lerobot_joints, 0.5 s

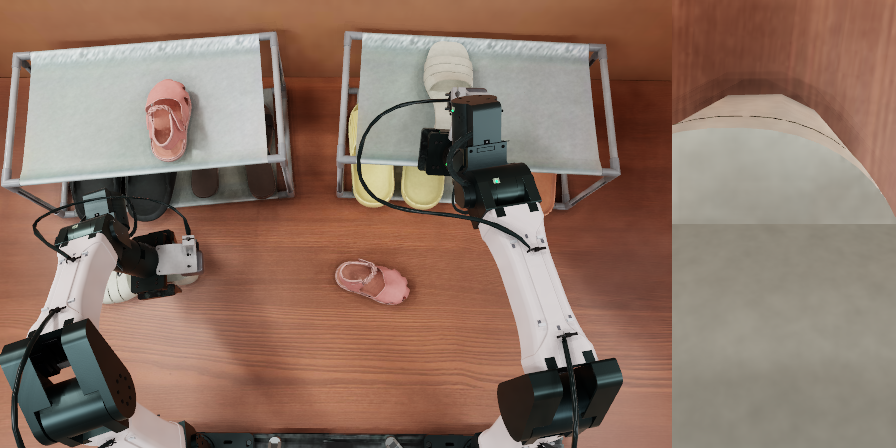R joints 11 111 103 -43 8 9, 512 -182 222, 64 -2 -77, -4 -100 0, 72. L joints 18 111 73 -56 14 102, 326 316 39, 2 -26 -96, -99 -12 1, 73. Camera 152 6 969, 28 0 -96, 1 -100 0
{"right_j1.pos": 10.5, "right_j2.pos": 110.8, "right_j3.pos": 103.4, "right_j4.pos": -43.5, "right_j5.pos": 8.0, "right_j6.pos": 9.3, "right_grip.pos": 77, "left_j1.pos": 18.0, "left_j2.pos": 111.1, "left_j3.pos": 73.0, "left_j4.pos": -55.8, "left_j5.pos": 14.3, "left_j6.pos": 102.4, "left_grip.pos": 79}

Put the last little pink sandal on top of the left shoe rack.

{"right_j1.pos": 11.2, "right_j2.pos": 108.7, "right_j3.pos": 114.9, "right_j4.pos": -56.0, "right_j5.pos": 9.3, "right_j6.pos": 9.8, "right_grip.pos": 78, "left_j1.pos": 15.3, "left_j2.pos": 109.4, "left_j3.pos": 85.1, "left_j4.pos": -71.6, "left_j5.pos": 16.3, "left_j6.pos": 103.7, "left_grip.pos": 79}
